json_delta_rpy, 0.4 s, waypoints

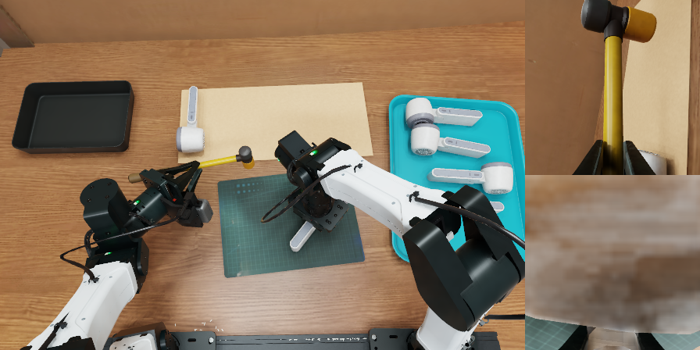R 252 -59 29, -13 -4 -99, -64 -76 11, 21. L 325 180 151, 74 -62 -26, -44 -15 -89, 13. Camera 65 39 801, 35 2 -94, -1 -100 -2

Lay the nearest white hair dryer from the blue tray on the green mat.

{"right": {"position": {"x": 3.4, "y": 2.8, "z": -0.2}, "rotation": {"roll": 1.0, "pitch": -1.3, "yaw": -0.5}, "grip": 0.00}, "left": {"position": {"x": -11.4, "y": 1.6, "z": 6.2}, "rotation": {"roll": 6.2, "pitch": -11.1, "yaw": -9.7}, "grip": 0.00}}
